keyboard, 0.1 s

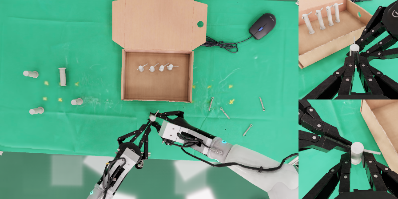R -1 841 -96, -69 68 26, 35 0 94, 19. L -13 809 -115, 52 45 73, 81 0 -58, 3. Camera 871, -1 100 -4, 100 1 0

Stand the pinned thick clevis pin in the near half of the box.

R> x19 L> x3
